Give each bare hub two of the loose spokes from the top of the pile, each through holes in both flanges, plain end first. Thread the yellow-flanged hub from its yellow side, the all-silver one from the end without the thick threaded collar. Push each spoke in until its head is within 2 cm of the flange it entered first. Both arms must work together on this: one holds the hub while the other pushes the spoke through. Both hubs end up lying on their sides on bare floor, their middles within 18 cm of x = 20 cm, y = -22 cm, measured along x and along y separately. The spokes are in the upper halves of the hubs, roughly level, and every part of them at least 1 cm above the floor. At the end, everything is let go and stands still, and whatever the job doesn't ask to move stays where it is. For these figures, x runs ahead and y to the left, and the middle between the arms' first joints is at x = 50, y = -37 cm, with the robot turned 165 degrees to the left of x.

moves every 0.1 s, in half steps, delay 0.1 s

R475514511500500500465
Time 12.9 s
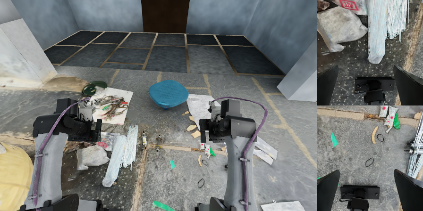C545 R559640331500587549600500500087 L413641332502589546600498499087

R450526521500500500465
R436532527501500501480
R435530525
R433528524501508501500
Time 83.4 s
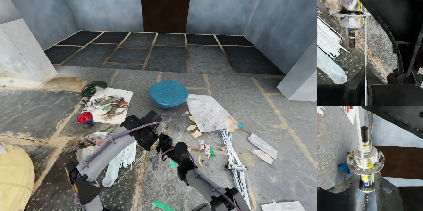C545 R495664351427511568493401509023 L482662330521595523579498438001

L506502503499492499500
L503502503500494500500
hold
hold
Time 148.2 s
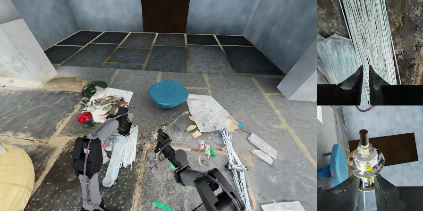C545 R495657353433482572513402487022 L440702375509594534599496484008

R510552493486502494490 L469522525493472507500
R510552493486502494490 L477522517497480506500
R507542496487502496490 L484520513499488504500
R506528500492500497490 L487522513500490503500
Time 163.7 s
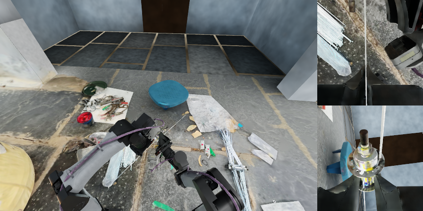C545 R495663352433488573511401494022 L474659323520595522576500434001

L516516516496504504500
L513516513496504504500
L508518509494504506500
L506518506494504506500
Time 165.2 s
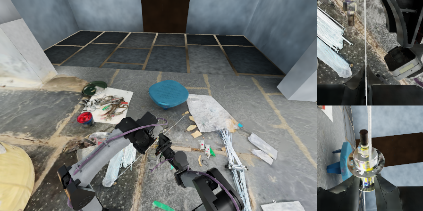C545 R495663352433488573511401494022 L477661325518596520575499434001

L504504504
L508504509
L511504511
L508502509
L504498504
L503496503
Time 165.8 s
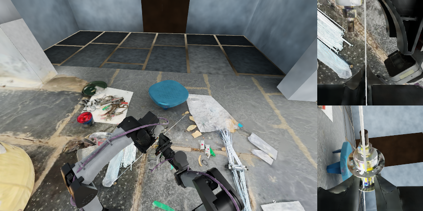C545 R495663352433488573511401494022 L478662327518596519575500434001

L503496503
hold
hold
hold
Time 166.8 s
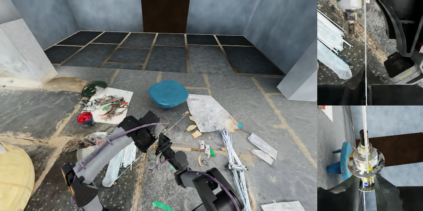C545 R495663352433488573511401494022 L478662327518596520575500434001

hold
hold
L504498504
L507498507
L506500506
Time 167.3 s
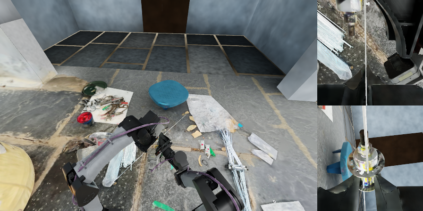C545 R495663352433488573511401494022 L479662328518596520575500434001

hold
hold
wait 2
L506500509499502501499
L513500516
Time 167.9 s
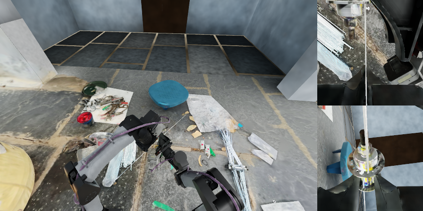C545 R495663352433488573511401494022 L480662328518596520575500434001

L518502521
L511502514
L508500511500502500499
L507500510
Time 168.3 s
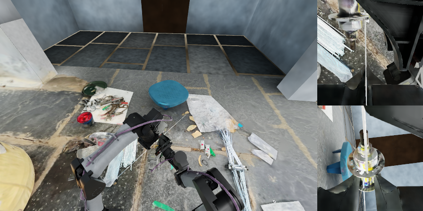C545 R495663352433488573511401494022 L482662331518596520574500433001

L510500513
L510502513499502501500
L510502513
L507502510
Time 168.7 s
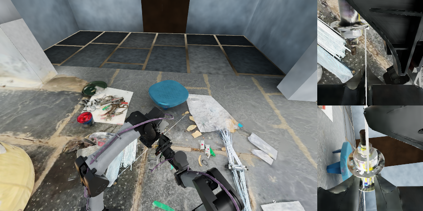C545 R495663352433488573511401494022 L484662333518596519573500432001

L503500506
hold
hold
hold
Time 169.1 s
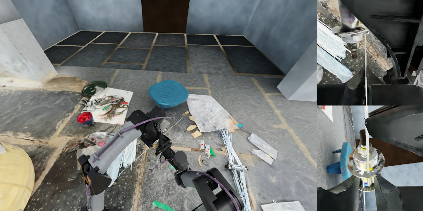C545 R495663352433488573511401494022 L485662334518597519573500432001

hold
L503502506
L507502510
L507504510
L503502506
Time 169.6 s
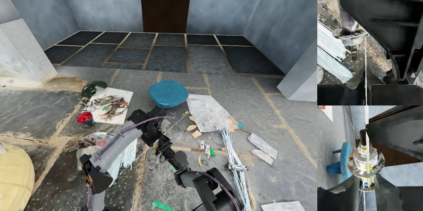C545 R495663352433488573511401494022 L486662335518597519573500432001

hold
hold
hold
hold
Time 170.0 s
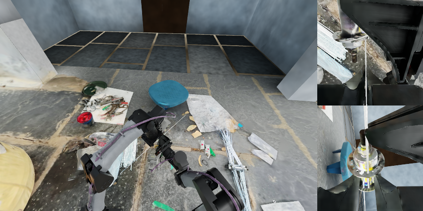C545 R495663352433488573511401494022 L486662335518597519573500432001

hold
L501502504
L504502507
L503502506
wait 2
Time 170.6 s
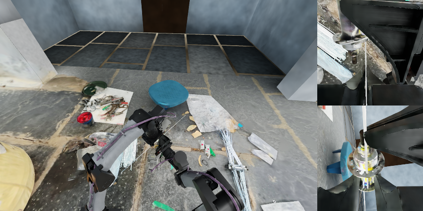C545 R496664352433488573511401494022 L486662336518597519573500432001

hold
hold
L501498504
L501498504
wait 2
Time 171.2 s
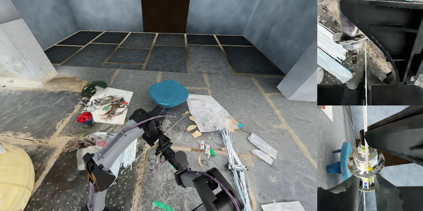C545 R496664352433488573511401494022 L486662336517597518573500432001

hold
L500500500
L499498499
hold
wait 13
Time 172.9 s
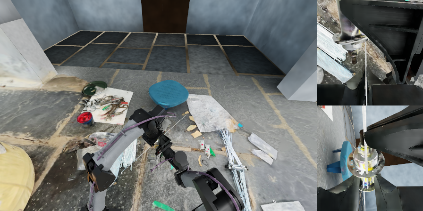C545 R496664352433488574511401494022 L487662336518597518573500431001

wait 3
L500498500500498500500
L499496501
L499496501500496500500
L500496503
L500496503
L500496503
L500496503
L500496503
L500496503
L500496503
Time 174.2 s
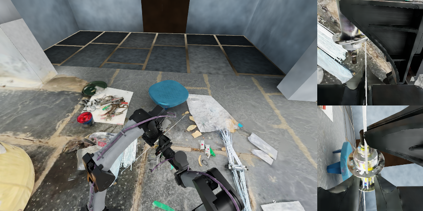C545 R496664352433488573511401494022 L486662336518597518573500432001

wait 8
L501502504
L501502504
hold
hold
hold
L501502504
hold
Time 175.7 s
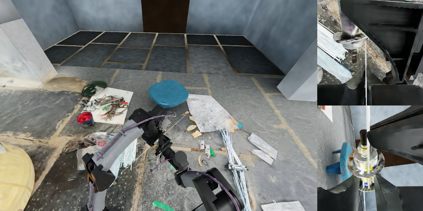C545 R495663352433488573511401493022 L486662336518597518574499432001

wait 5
L500504500
L500504500503498500500
L500504500
L499506499
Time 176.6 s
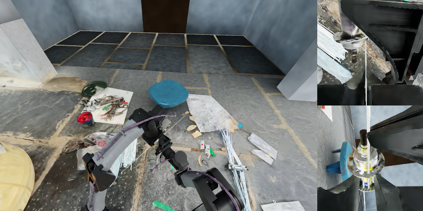C545 R496663352433488574511401493022 L487661336518596519574499432001

L493506496
L493506496
L492506494
L492506494
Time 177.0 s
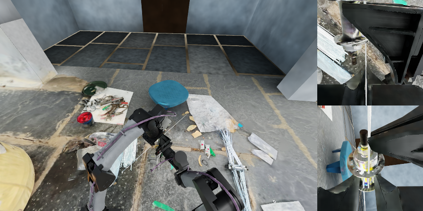C545 R496663352433488574511401493022 L487661337519596520574499433001

L492506494
L492506494
L492506494
L492504491
L492502491
R501496499 L492500491
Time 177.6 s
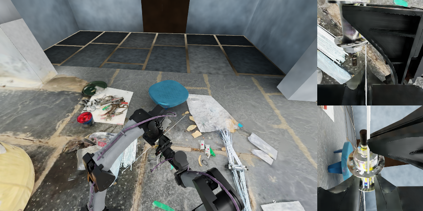C545 R495664352433489573510401494022 L487662337519596520574499433001

R503496500 L493500493
R503496500 L493500493
R503496500 L493500493
R503496500 L493500493
R503496500 L493500493
R503496500 L493500493
R501496499 L493500493
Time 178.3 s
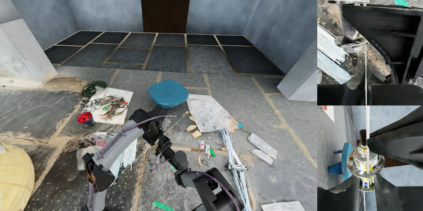C545 R495664352432489573510401495022 L487662337519596520574499433001

R503496500 L494500494
R504496501 L496500496
R504496501 L497500497
R504496501 L497498497
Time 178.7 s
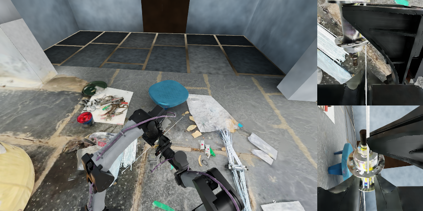C545 R495664352432489572510401494022 L487662337519596520574500433001

R504496501 L497498497
R504496501 L499500496
R504496501 L499498496
R504496501 L501500501
R504496501 L506500506
R506496503 L507500507499500499500
R506496503 L508498509
R506500503 L507502507
R504500501 L507502507
L508502509
L508502509
L508502509
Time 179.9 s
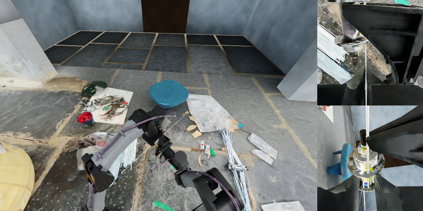C545 R495664352432488572511401494022 L487662336519596520574499433001

L508504509
L508504509
L508504509
L508504509
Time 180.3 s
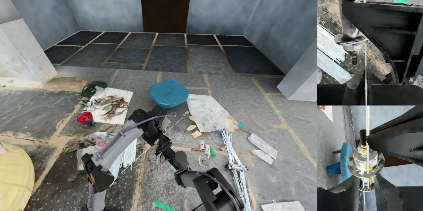C545 R495663352433488573511401493022 L487662336519596520574499433001

L508504509
L508504509
L508504509
L508504509
L508504509
L504504507
L501504504
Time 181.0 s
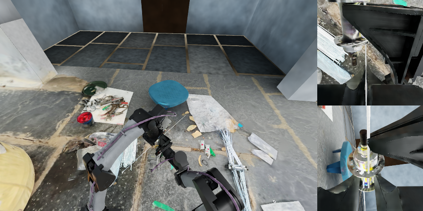C545 R496664352433488573511401494022 L488662337519596519574499433001

L501502504
L501502504
L501502504
L501502504
L501502504
L501502504
L501502504
L501502504
L500502503
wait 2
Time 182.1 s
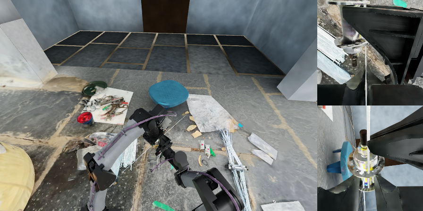C545 R496664352433488573511401494022 L488662337519596519574499433001

L504502507
L510502510
L508502509
L503502503
hold
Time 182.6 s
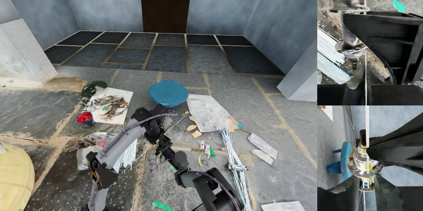C545 R496664352433488573511401494022 L489662338519596519574499433001

hold
L500500500500500500514
L500500500500500500509
L500500500500500500506
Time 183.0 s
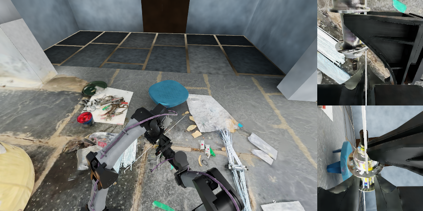C545 R496664352433488573511401494022 L489662338519596520574499433007

hold
hold
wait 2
L486492480501500496500
L469482463506500492500
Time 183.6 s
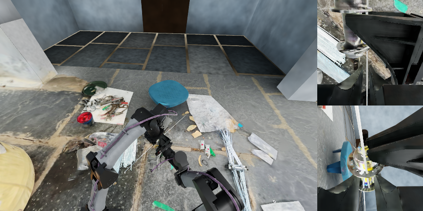C545 R496664352433488573511401494022 L489662339519596520575500433010

L448482439506500494500
L435474426507500493500
L442478433506500494500
L441492435
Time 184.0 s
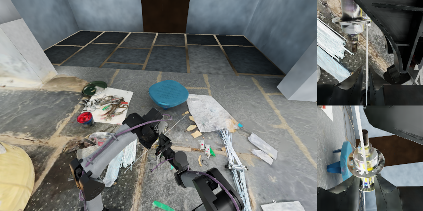C545 R496664352433488573511401494022 L482661331520595522575499434010

L439504436
L444506440
L444500440503500500500
L439502436
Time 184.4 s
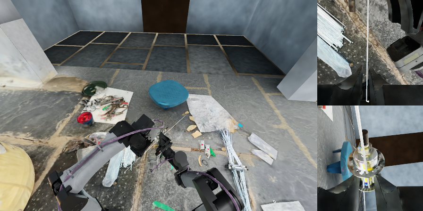C545 R496664352433488573511401494022 L473661322520595522575500434010

L444504440
L442504439504502501500
L439508436
L444510440
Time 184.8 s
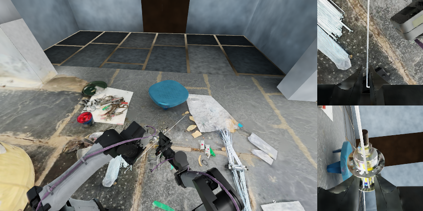C545 R496664352433488573511401494022 L464661313520595524575500434010

L441510438
L437512433
L441514438500502503500
L445526442503502503491
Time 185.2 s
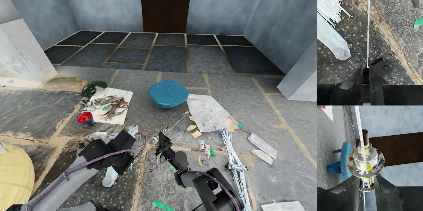C545 R496664352433488573511401494022 L456661304520595525575501434010

L451540448500502503491
L462540459
L473542470
L480548477
